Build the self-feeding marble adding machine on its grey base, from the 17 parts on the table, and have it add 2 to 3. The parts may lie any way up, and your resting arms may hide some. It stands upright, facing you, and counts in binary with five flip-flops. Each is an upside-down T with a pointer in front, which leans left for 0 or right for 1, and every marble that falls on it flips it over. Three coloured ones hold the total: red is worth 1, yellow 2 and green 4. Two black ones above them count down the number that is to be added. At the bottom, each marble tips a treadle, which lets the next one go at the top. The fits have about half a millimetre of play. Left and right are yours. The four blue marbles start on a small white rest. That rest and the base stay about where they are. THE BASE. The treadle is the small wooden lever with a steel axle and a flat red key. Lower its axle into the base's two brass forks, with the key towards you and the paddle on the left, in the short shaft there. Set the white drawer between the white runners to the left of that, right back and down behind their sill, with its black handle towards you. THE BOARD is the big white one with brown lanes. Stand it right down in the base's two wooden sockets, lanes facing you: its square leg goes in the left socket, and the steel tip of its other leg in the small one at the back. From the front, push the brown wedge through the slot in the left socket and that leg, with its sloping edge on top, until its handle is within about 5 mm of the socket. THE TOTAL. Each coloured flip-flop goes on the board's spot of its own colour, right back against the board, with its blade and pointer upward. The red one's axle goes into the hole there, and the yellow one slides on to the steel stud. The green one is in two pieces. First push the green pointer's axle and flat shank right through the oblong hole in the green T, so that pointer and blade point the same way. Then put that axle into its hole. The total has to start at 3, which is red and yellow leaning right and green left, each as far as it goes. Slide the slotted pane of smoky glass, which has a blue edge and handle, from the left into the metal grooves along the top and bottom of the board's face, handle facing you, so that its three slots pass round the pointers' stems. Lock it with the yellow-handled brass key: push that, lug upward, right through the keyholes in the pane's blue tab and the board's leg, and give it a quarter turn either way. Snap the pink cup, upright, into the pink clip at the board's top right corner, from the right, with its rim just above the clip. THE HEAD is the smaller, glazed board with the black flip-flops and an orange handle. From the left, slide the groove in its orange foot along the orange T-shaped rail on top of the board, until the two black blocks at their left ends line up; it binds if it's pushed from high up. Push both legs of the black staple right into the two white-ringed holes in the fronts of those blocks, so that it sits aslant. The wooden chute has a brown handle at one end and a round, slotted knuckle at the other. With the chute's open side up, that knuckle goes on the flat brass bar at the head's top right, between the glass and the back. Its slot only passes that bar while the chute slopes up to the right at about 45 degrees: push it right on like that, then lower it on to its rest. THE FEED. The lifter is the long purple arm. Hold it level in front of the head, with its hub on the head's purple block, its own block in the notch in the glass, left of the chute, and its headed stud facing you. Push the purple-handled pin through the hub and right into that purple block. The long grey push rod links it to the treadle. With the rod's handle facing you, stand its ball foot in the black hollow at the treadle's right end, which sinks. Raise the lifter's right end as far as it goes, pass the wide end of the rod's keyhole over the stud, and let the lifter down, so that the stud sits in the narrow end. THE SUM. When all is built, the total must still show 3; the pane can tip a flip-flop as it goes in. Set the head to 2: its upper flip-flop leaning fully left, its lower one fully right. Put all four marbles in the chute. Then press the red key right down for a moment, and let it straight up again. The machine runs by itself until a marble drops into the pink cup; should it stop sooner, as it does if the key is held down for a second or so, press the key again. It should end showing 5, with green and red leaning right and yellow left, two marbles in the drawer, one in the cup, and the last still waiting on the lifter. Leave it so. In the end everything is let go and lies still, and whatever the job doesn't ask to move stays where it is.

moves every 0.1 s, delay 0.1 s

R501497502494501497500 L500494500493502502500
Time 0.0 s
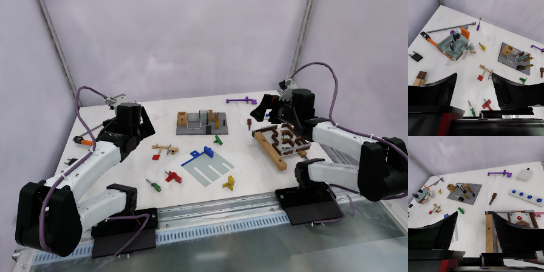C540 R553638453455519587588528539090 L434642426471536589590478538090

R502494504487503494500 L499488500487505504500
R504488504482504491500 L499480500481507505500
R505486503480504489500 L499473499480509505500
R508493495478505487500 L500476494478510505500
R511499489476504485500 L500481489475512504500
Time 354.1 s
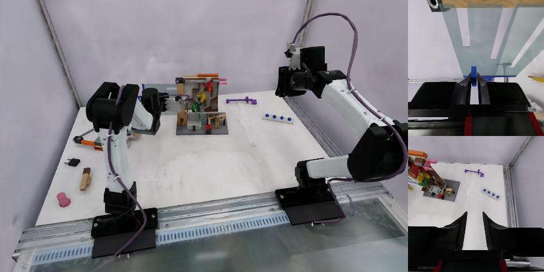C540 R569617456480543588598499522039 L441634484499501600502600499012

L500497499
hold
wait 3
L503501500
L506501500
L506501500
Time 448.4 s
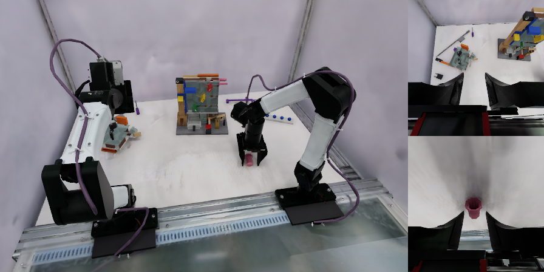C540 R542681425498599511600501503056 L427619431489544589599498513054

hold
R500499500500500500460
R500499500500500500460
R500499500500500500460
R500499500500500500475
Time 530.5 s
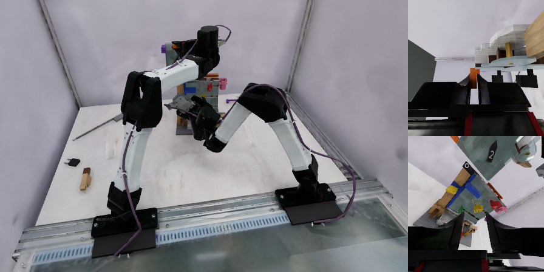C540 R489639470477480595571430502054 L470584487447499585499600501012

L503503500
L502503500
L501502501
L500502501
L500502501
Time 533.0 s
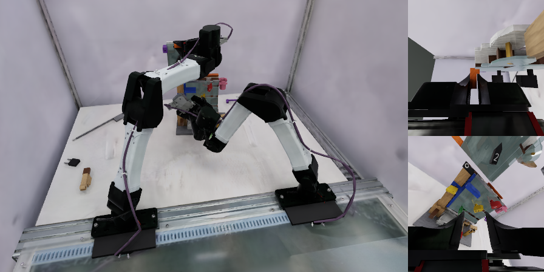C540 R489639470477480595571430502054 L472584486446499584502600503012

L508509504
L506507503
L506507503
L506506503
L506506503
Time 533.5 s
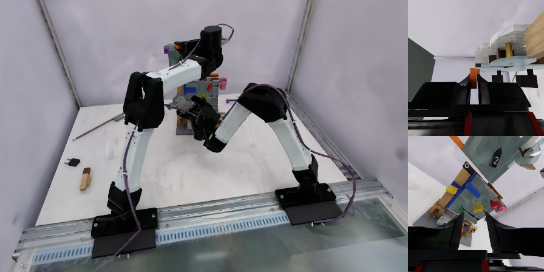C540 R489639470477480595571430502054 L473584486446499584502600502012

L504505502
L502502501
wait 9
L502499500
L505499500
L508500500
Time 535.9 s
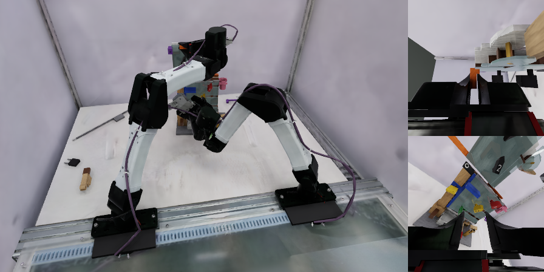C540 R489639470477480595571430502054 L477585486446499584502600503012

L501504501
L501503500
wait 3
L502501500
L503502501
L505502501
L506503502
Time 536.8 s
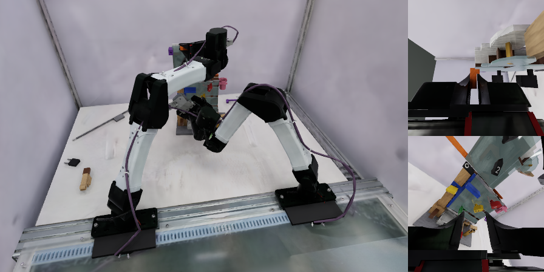C540 R489639470477480595571430502054 L477586486446499584501600501012

L505501502
L504501502
L504501502
L503501502
L503501502
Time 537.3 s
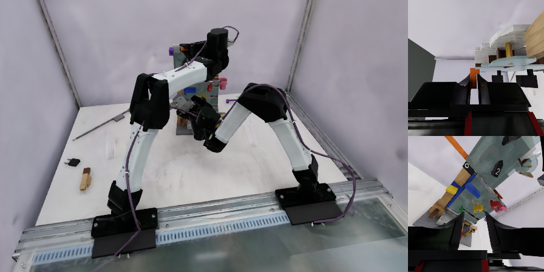C540 R489639470477480595571430502054 L478586486446499584501600502012

L503501502
L503501502
L502501501
L502501501
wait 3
L503501501
L505501501
L507501500
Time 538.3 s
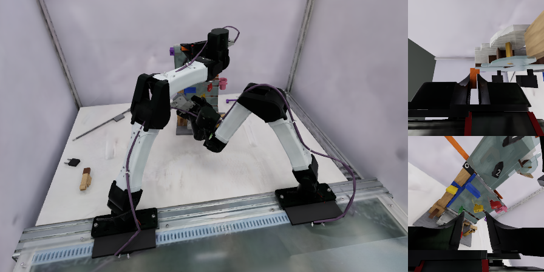C540 R489639470477480595571430502054 L479586487446499584501600502012

L508501500
L508501499
L509501499
L511502499
L512502499
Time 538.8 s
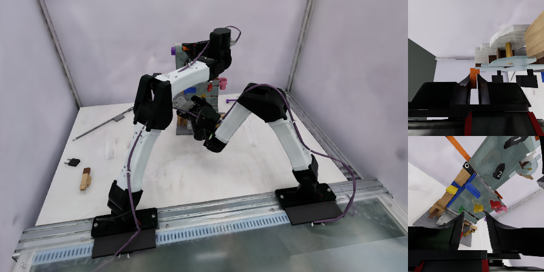C540 R489639470477480595571430502054 L480586487444499583500600501012

L512502500
L511502500500503500490
L511502500501503499490
L511502500501504499490
L510502500501504499490
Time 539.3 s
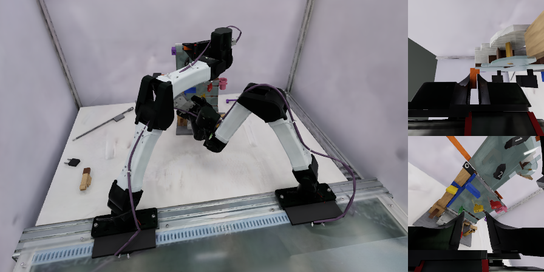C540 R489639470477480595571430502054 L480586487443499582499600501012

L510503500501504499490
L510503500501503499490
L509503500501503499490
L508503501501503499490
L508503501501503499490
L506504501501503498490
L505504501501503498490
L504505501501503498490
L502505502501503497490
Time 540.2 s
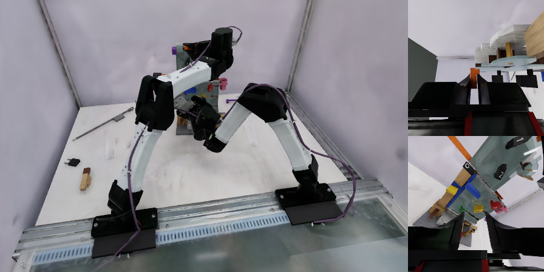C540 R489639470477480595571430502054 L481586486443499582499600501012

L502506502501504497490
L501506502500504497490
L501506502500504497490
L500507503500505497490
L501507503500505497490
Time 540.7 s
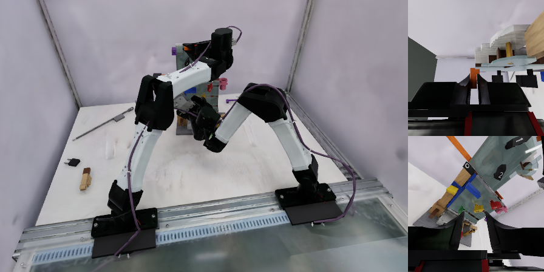C540 R489639470477480595571430502054 L481586486443499582500600502012

L501507503500505497490
L502506504499505498490
L502506504499505499490
L502506504499505499490
L502506504499505499490
L503505504499505499490
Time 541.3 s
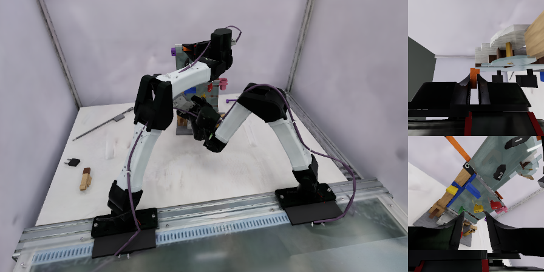C540 R489639470477480595571430502054 L480586486443499582501600502012

L503506505499505499490
L500504504499505499490
L498503504499504500490
L496502504499504500490
L494501504499503501490
L490499503
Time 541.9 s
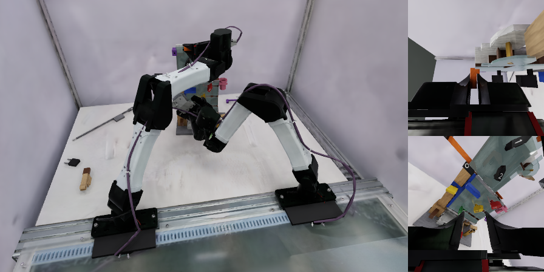C540 R489639470477480595571430502054 L481586486447499585502600503012

L486498502
L488499501
L491500500499498501490
L490501500499497501490
L490501500499497501490
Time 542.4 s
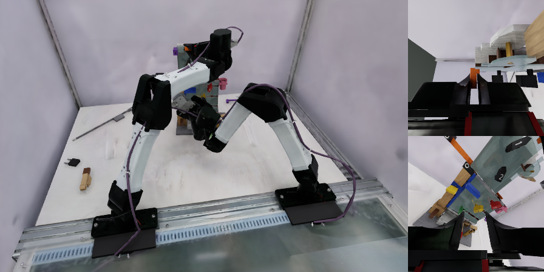C540 R489639470477480595571430502054 L482586487448499586502600503012

L490501500499497501490
L490501500498497501490
L490501500498497501490
L490501500499497501490
L491501500499497501490
L491501500499497501490
L491500500498497501490
L492500500499497501490
L494501499
L495501499
L495500499
L495500499
L495501499
L495501499
L496500499
L496500499
L497500500
L497500500
L497500499
L497501500
L497500499
L497500499
L497500499
L497500499
L497500499499499501528
L498500499499499501528
L498500500499499501526
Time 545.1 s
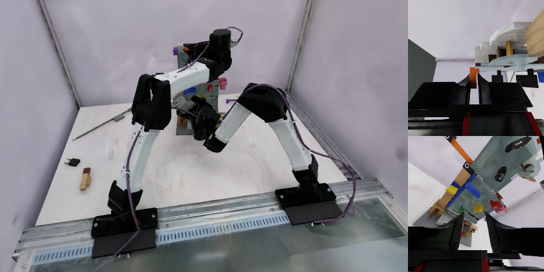C540 R489639470477480595571430502054 L480587487447499585500600501025

L506495499502503499500
L511494499502504498500
L510494499503504498500
L507494500503503498500
L507494499503503498500
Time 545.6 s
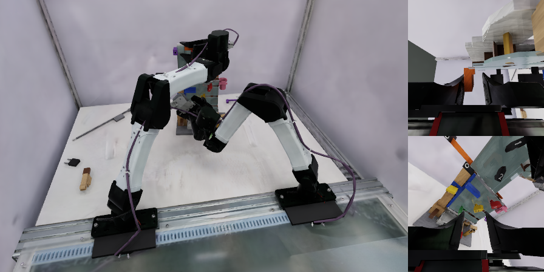C540 R489639470477480595571430502054 L478588487445500583499600499039

L506494499502503498500
L505495500502502498500
L503495500502502498500
L501495500
L500496500
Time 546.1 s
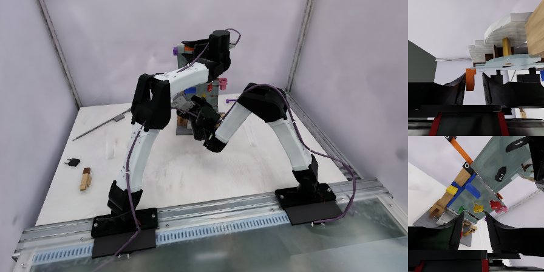C540 R489639470477480595571430502054 L480588486446500584499600500040

L499496500
L499497500
L499497500
hold
L501499495
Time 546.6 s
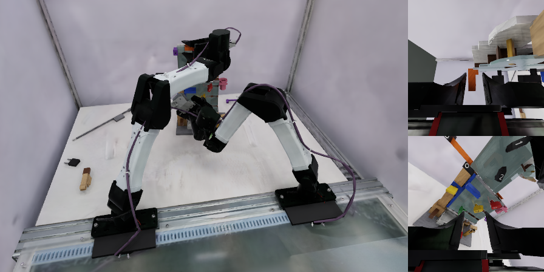C540 R489639470477480595571430502054 L480587487447499585500600501040

L503500490
L506497484
L508495480
L507495479
L506501484
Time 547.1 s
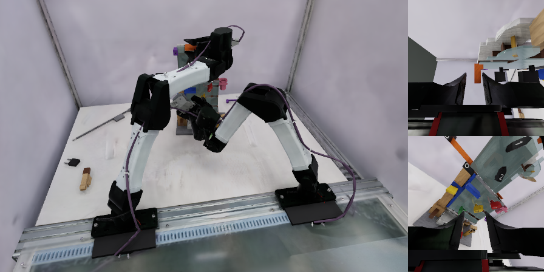C540 R489639470477480595571430502054 L483583483450498586503600504040

L504508490498497502500
L504510493498497502500
L505511495497497503500
L506512496497497503500
L509514496497497503500
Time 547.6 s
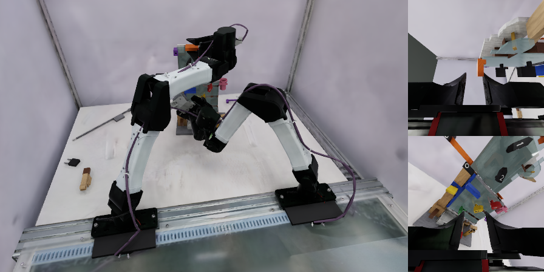C540 R489639470477480595571430502054 L485583481449498586503600504040

L509514496497498503500
L509514497497498503500
L508514498497498504500
L506514499496498504500
L506514499497498504500
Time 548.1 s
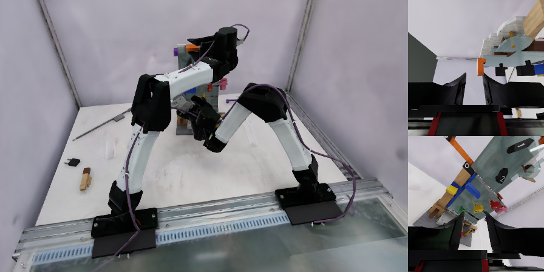C540 R489639470477480595571430502054 L486583480449498586504600504040

L506514499497498504500
L506514500497498504500
L504513502496498504500
L502513505496499504500
L500512506496499503500
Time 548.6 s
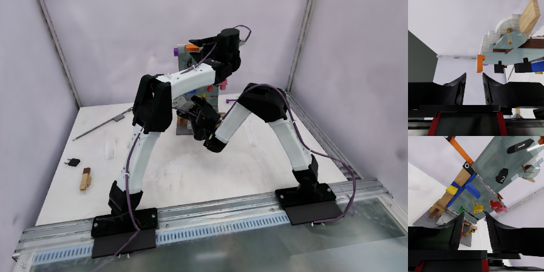C540 R489639470477480595571430502054 L487584478447498585503600505040

L499508505497500502500
L497503503
L498500501
hold
L499498500
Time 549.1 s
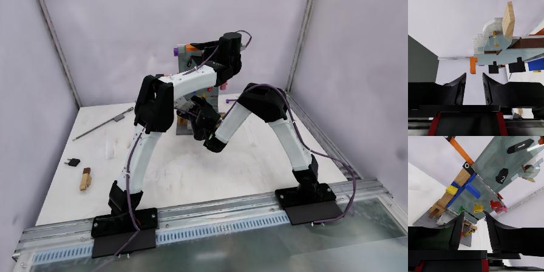C540 R489639470477480595571430502054 L488587479447499585499600500040

L499497500
L499497500
L499496500
L499496500
L499496500
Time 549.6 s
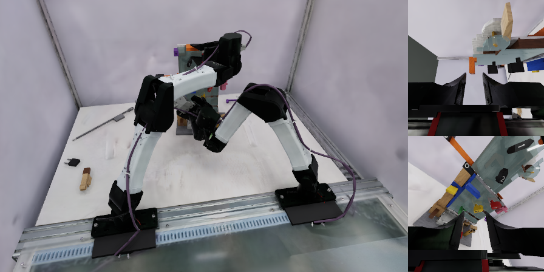C540 R489639470477480595571430502054 L488587479447500585500600501040

L499496500
L499496500
L499496499
L499496499
L498496499
L498496499
L497490492500499501500
L497484484499499502500
L496476476499499502460
L493467468499499502460
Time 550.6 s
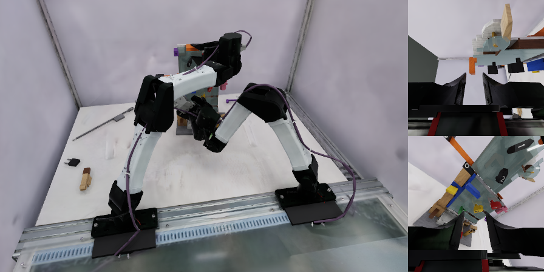C540 R489639470477480595571430502054 L488587479448500585500600500033

L491461461499499502474
L490456454
L490460455
L486468459499500501500
L484474465499501500500
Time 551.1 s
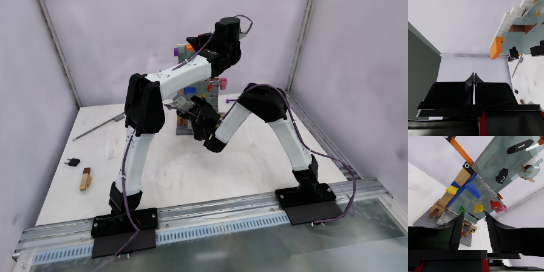C540 R489639470477480595571430502054 L485570465448498586503600504000

L483479469500502499500
L477487486503504494500
L471496503505507490500
L474504514505508490500
L479509521505508491500
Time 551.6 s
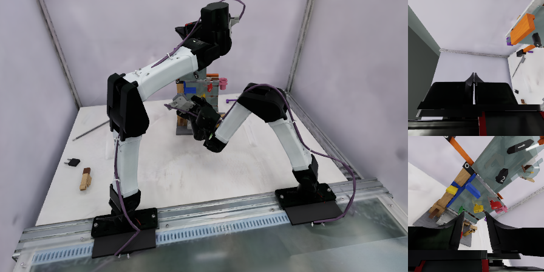C540 R489639470477480595571430502054 L476562459451497587512599509000

L486512521505509491500
L493513520506510490500
L493511519507510488500
L485510522510512484500
L477510524511513480500
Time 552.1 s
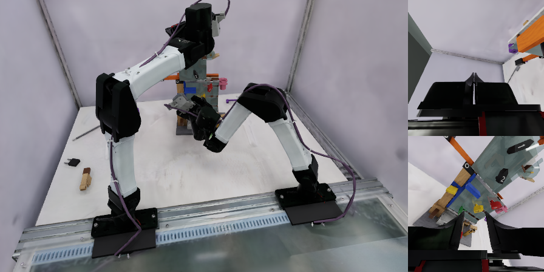C540 R489639470477480595571430502054 L467565467458497591525596514000

R514494501496501503500 L475511523511514479500
R528488502492501505500 L479509520511515478500
R535484503490502507500 L488509516510514481500
R541475501489501512500 L492511514509515482500
R543476500487501515500 L492512514508514482500
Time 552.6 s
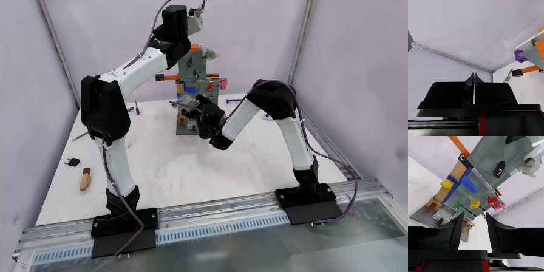C540 R497634470479485597573432506054 L455569474468496595547586519000

R540490496486499512500 L491512512507513483500
R540498495485499511500 L490510509507513482500
R539504494484500511500 L491510507507513482500
R539509494484500509500 L492510505507513482500
R542507494484501510500 L491510504506513481500
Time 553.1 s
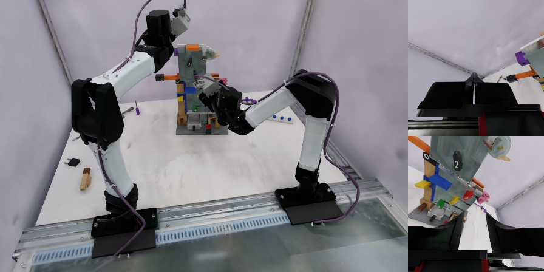C540 R513627468481496598583445514054 L448574478479497598564575516000

R544506493483501510500 L491511503506513481500
R540509494484501509500 L493510502505513482500
R541507494484501509500 L494511500505513482500
R540508493483500509500 L496511499505513481500
R538509493483500508500 L497511498504512482500
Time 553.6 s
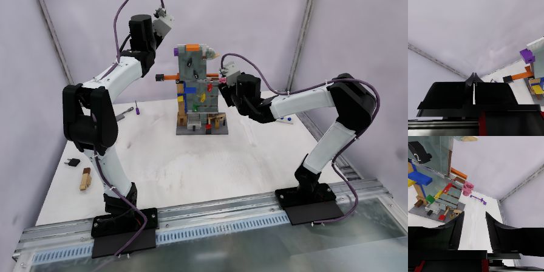C540 R528622467484506598589458518054 L442578478488497599578561511000

R539505492484500509500 L497511496504512483500
R538502492484500510500 L498510495503512483500
R539499492484500510500 L497512493503512483500
R540495490484500511500 L497512491502512482500
R539494487484500512500 L498513490502513482500
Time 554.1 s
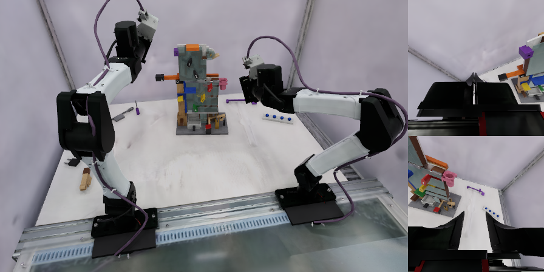C540 R545621466485520597594471520054 L437583476498498600590544503000

R537497485483499512500 L500513490502513482500
R535499481482499513500 L501514488501513482500
R533500477482498514500 L501515485500514481500
R524501478484497512500 L502513487500512483500
R518503478486497511500 L503517487500513482500
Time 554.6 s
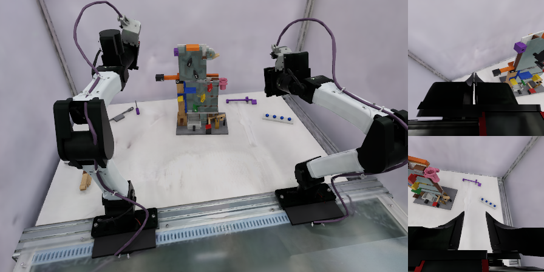C540 R565616461486535593598489519054 L432589471509499600597522492000

R513505479487497509500 L504521488499514480500
R506506485490497507500 L505530500498513482500
R502502490494498505500 L506534512497510486500
R496498495498498504500 L510535523498508490500
R496496497499498504500 L509541529497507492500
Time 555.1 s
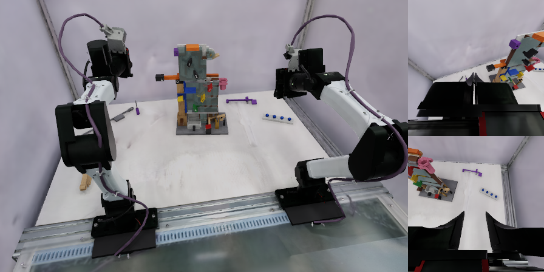C540 R569619457483544588598496521054 L430596469518498598598503482000

R498494499501500503500 L511545532497504494500
R498493500501500503500 L514542533499502496500
R499493500 L515532528
R500494501 L513527526
R500497501 L508523522503498500500
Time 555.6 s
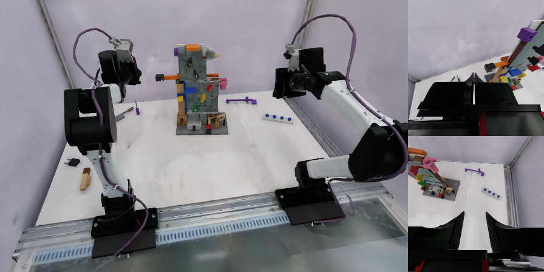C540 R568618456480544588597499523054 L434609480524502597597496476000

L505521520503498500500
L505521517
L505518514
L505516512
L505515511
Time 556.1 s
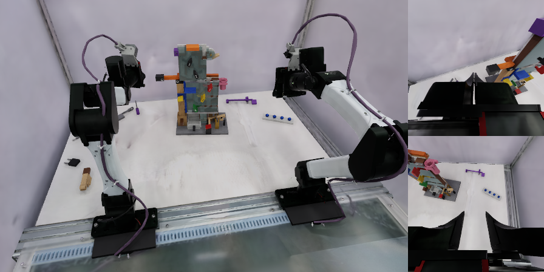C540 R568617456480543588597500523054 L436615486523501597597496477000

L505514510
L505513510502499501500
L505511510502499502500
L505510510503500502500
L504508508502499502500
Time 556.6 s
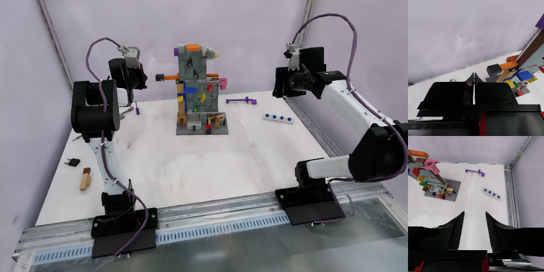C540 R568617456480543588597500522054 L437618489523500597597496477000

L503505507503499502500
L503503505503499502500
L503503505503499502500
L503504505
L503505504
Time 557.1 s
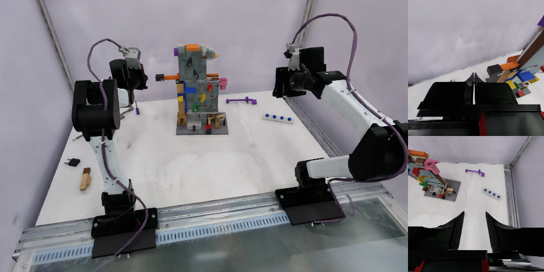C540 R568617456480543588597500522054 L437618489523499597597496477000

L502506504
L500504502
L499502500
L499502499
L500503499
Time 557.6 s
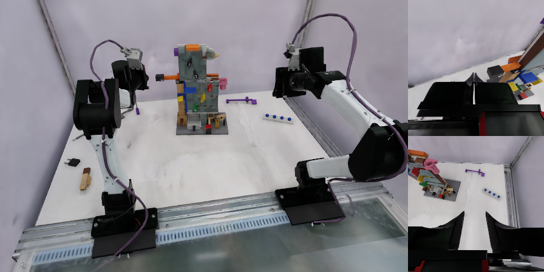C540 R568617456480544588597500522054 L438619491523497597597498477000

L500503499
L501504499
L501504499
L501504499
L500503499
hold
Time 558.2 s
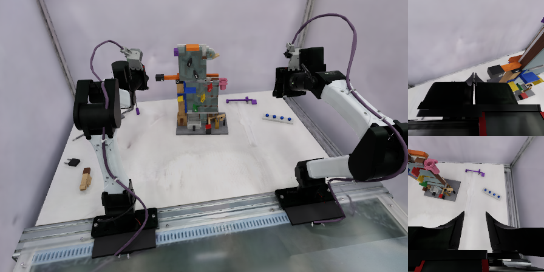C540 R568617456480544588597500522054 L438619491522498597597499478000

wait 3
L503500500
L506501500
L507501499
L508501499
L507500500
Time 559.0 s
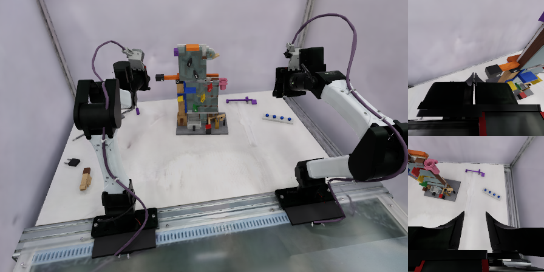C540 R568617456480543588597500522054 L440620491523498597597498477000

L505498500
L503498500
L501498500
L499498500
L499498500
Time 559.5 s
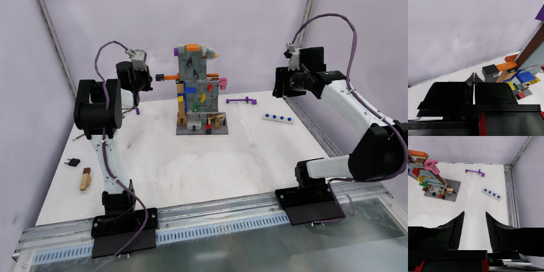C540 R568617456480543588597500522054 L441620491523498597597498477000

L499498500
L500498500
L500498499
hold
hold
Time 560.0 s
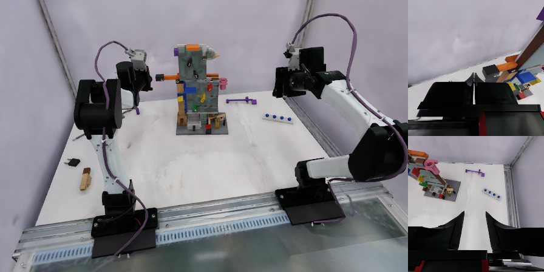C540 R568617456480543588597500522054 L441620491523498597597498477000

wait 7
L500498500
L500498500
hold
L500498500
L500498500
L500498500
L500498500
L500498500
L500498500
L503498500
L505498500
L507498500
L508499500
L505499500
L502500501
hold
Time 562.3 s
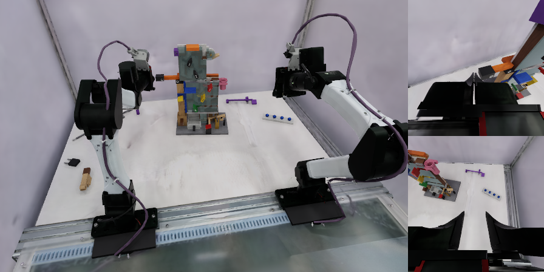C540 R568617456480543588597500522054 L444620490523498597597498477000

hold
hold
L504500501
L510500501
L515500501
L517501502
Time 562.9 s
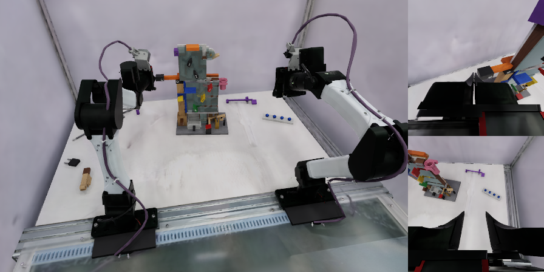C540 R568617456480543588597500522054 L446620491523498597597498477000

L516501503
L519501504
L518501503
L519500503500504500500
L519500503500504500500
